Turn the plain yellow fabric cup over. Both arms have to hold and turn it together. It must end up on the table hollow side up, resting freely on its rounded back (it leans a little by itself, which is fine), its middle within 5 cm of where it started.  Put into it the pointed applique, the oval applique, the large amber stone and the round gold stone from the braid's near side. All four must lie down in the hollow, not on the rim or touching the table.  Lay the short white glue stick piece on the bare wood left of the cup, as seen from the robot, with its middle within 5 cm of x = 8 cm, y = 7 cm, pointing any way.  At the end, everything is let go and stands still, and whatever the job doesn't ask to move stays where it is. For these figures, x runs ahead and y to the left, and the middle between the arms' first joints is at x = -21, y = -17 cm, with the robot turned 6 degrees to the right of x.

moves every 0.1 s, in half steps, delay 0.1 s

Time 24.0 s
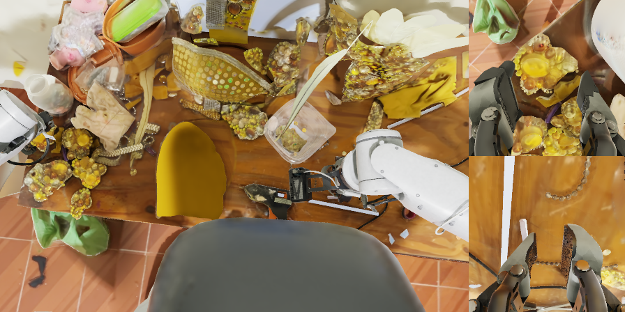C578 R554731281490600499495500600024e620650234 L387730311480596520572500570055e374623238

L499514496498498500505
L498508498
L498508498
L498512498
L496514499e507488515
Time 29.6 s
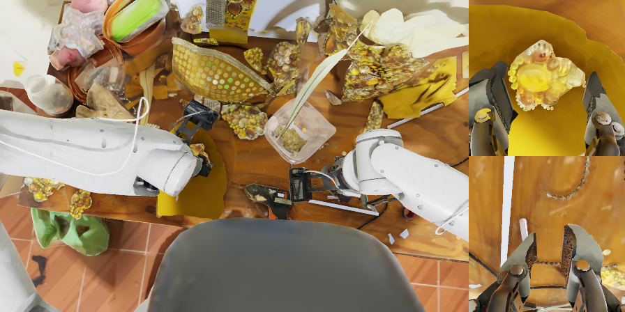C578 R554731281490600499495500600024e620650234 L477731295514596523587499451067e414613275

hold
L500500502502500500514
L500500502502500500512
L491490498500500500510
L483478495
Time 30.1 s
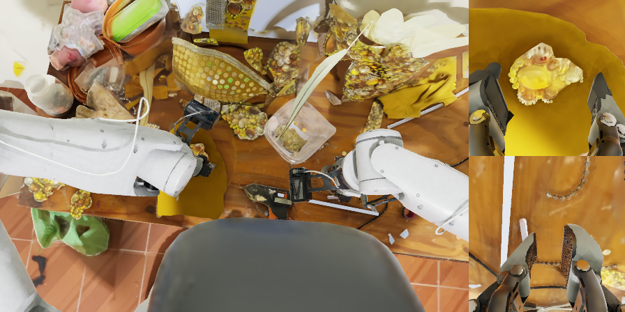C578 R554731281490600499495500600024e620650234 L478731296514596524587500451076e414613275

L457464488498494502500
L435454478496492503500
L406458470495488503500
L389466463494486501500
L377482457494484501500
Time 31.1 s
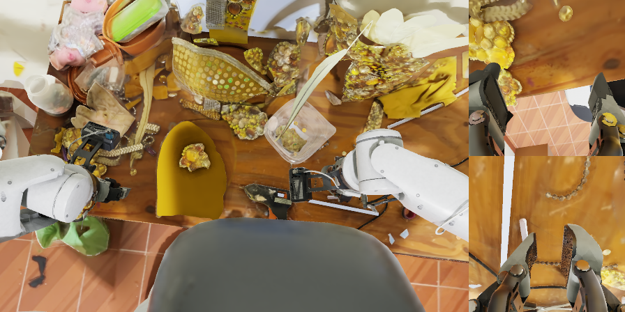C578 R554731281490600499495500600024e620650234 L429722278505599516595500468077e379603238

L413536474498490502500
L435540478498494502500
L465532489
L484522493
L497510496
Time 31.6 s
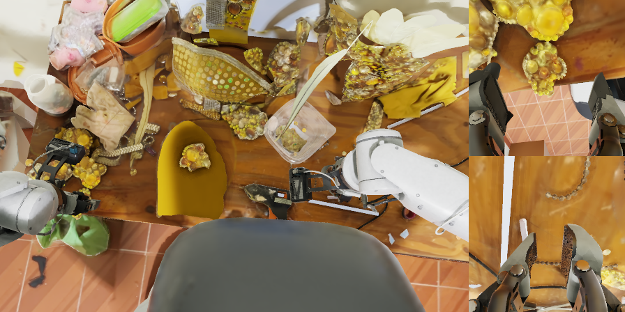C578 R554731281490600499495500600024e620650234 L413730272503599514596501473077e376602231

hold
hold
hold
L500506498500500500480
L497510496500502500480
L495512497500502500488
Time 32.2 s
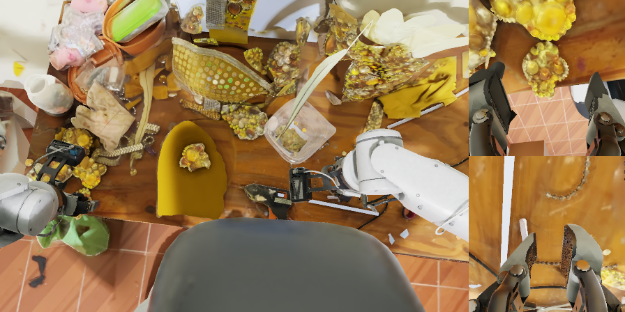C578 R554731281490600499495500600024e620650234 L412731272503599514596501473065e376604231

L498508498
L499508496
L499510496
L497512495
L497508495
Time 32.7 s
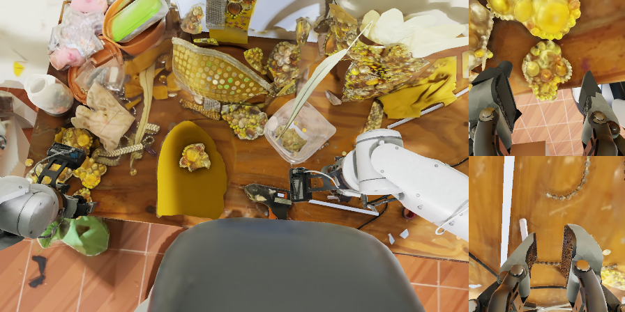C578 R554731281490600499495500600024e620650234 L412734271504599514596500472059e375605232

L498508498
L500510498
L500508500
L500506500
L498504500
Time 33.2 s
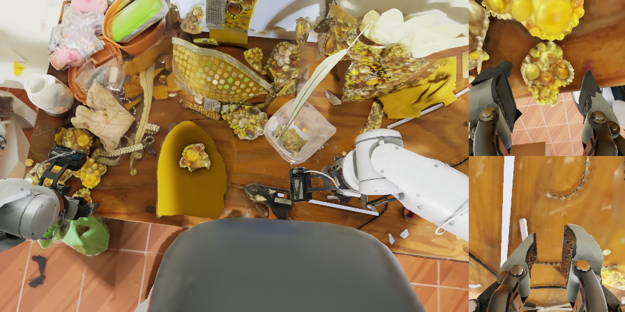C578 R554731281490600499495500600024e620650234 L411736271504599514596500472059e375607232

L500504498
L500504500
L500504500
L500504500
L500500500
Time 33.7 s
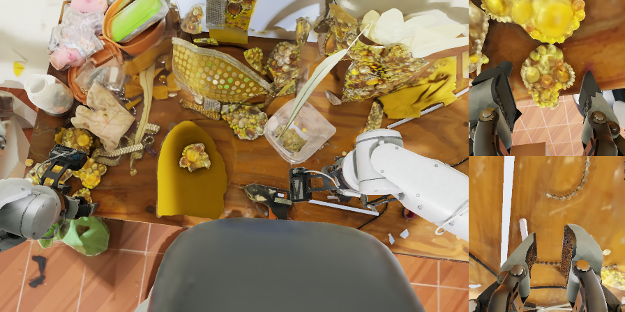C578 R554731281490600499495500600024e620650234 L411736271504599515596501472059e374608232

hold
hold
hold
L500502500500500500460
L500504500500500500460
L503500495500500498460
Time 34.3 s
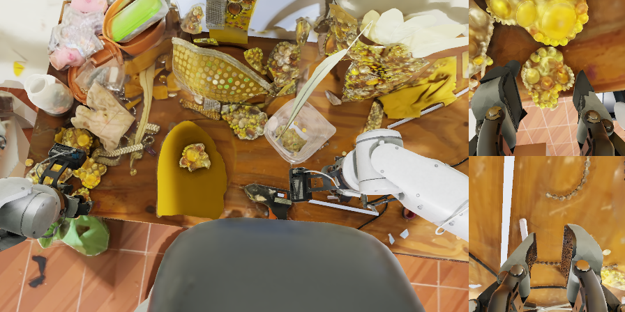C578 R554731281490600499495500600024e620650234 L411736271503599515596501472046e374608232

L503500495500500498460
L503500495498500500460
L503500495498500500460
hold
hold
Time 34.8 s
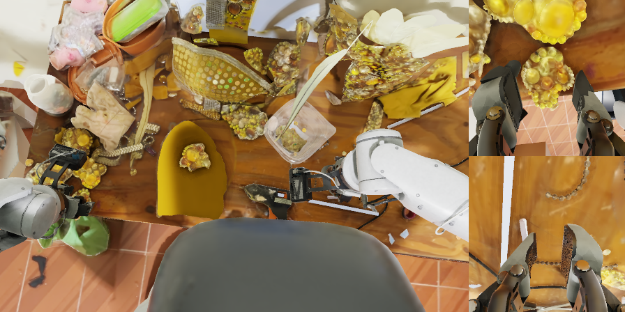C578 R554731281490600499495500600024e620650234 L411736271503599514596501473046e375608232

hold
L504492499
L504484501
L513462506502504500490
L524446507
L550438515506506499490
L571438517506510499490
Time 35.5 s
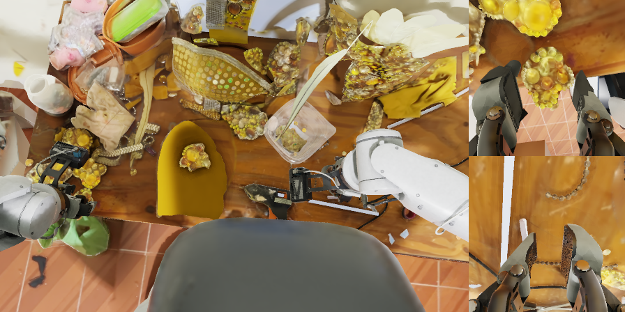C578 R554731281490600499495500600024e620650234 L415730271505599514596500472046e377602232

L602452520508514498490e507504525
L619466525510516498490e506532552
L636486516505518495490
L640496517505516493490
L640508515507518495490
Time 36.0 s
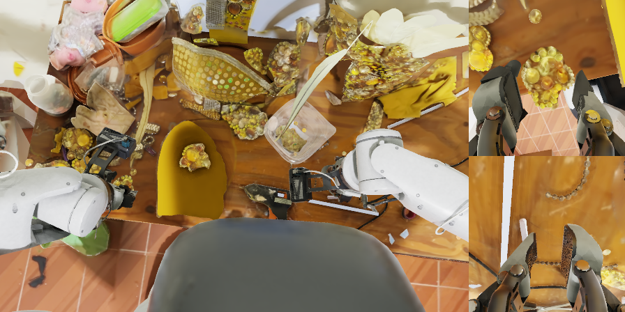C578 R554731281490600499495500600024e620650234 L443719277508598521592501462046e381606244

L636514516507518496490
L620530511504514497490
L604542512503512495490
L571548506502508498490
L544548504
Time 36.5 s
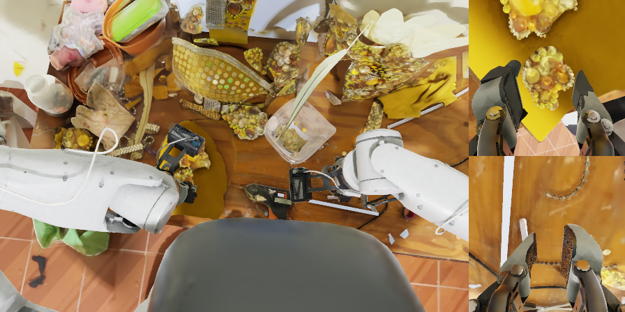C578 R554731281490600499495500600024e620650234 L471724281513596524588500452046e400614268

L521534502
L510520500
L504508501e516496507
L502502502e511490506
L501500504
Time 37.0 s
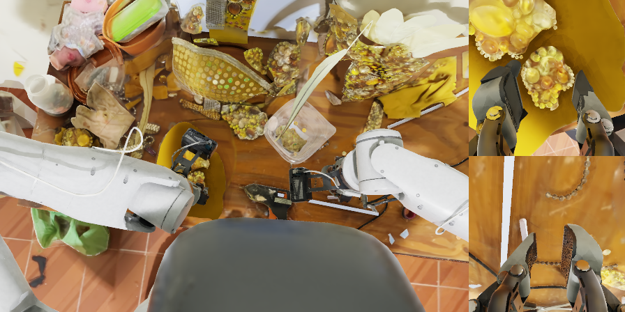C578 R554731281490600499495500600024e620650234 L477732281513596524587500451045e407620273

L501500504
hold
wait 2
L502498500500500500514
L502498498500500500512
L493488497500496500510
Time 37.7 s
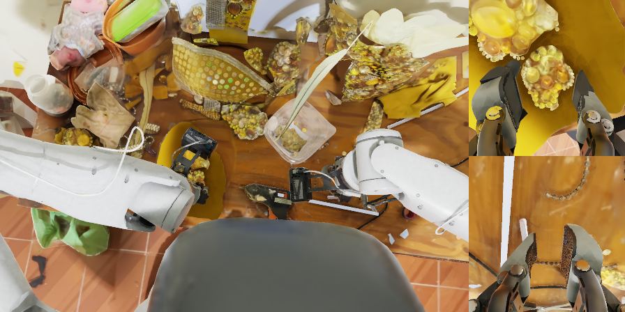C578 R554731281490600499495500600024e620650234 L477732281513596524587500451051e406619273

L485478499498492500500e492472491
L460464506496478499500e468460474
L439454512496468499500
L411458516494456499500
L391464518489450498500
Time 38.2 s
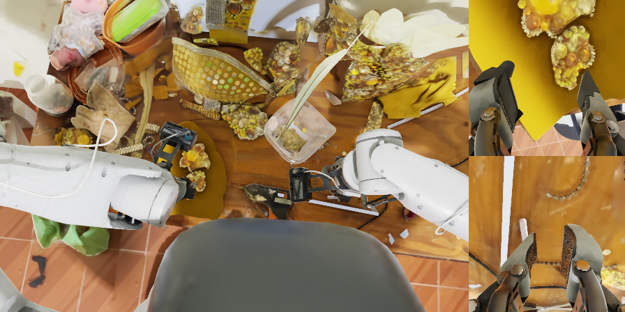C578 R554731281490600499495500600024e620650234 L467724282509597523595499468056e398613266

L375478519489450498500
L370488522492452500500e423492399
L365496521492454500500e433502399
L364498523494454499500
L364500523493454497500
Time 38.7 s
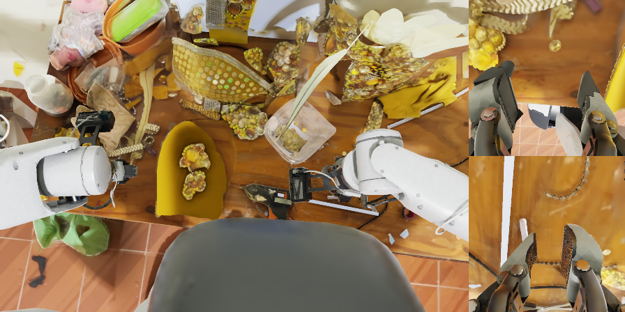C578 R554731281490600499495500600024e620650234 L434720287501599516599497510056e378612243

L366498523493454497500
L368500522493454497500
L368502524493454497500
L378512524494458499500
L382522521494462501500
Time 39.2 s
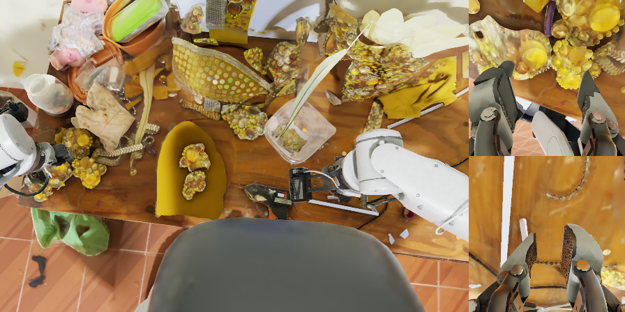C578 R554731281490600499495500600024e620650234 L399721292497600508588498548056e370621224

L413538511494472499500e499520506
L434546507496480499500e505504524
L463538497496488499500
L478526492496494501500
L493512497
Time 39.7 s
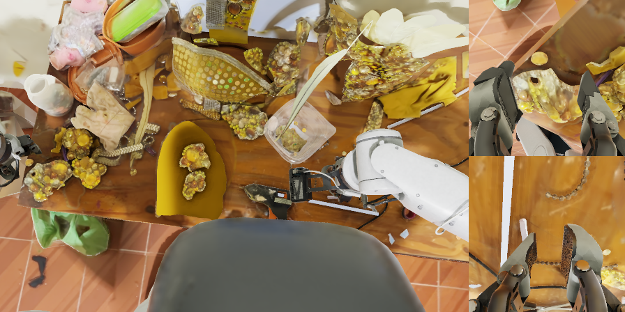C578 R554731281490600499495500600024e620650234 L381729295497600505576499564056e370622227

L498504498
hold
hold
hold
hold
L500506498500500500470
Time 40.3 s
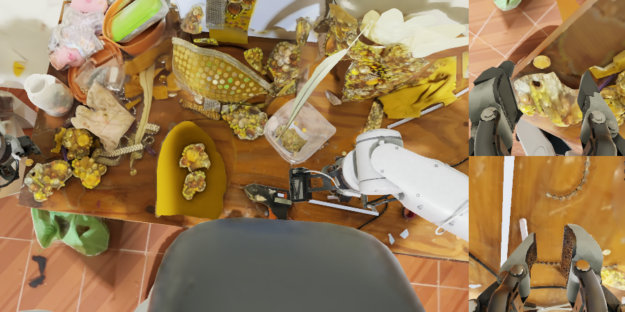C578 R554731281490600499495500600024e620650234 L381730295497600504576500565056e371622228

L497510496500500500470
L497512496500500500481
L498508498
L497508496
L496510499
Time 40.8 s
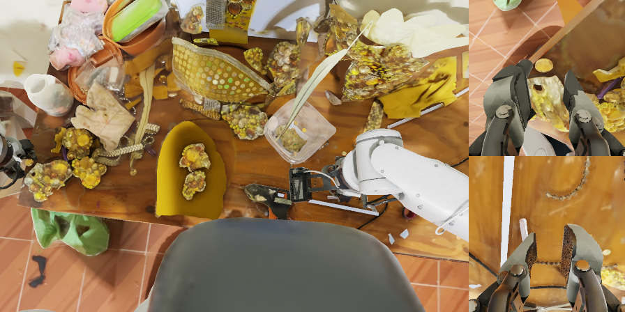C578 R554731281490600499495500600024e620650234 L381732294497600504576500565027e371622228

L495512497
L495508497
L498508498e505492513
L498508500e505490515
L497508496
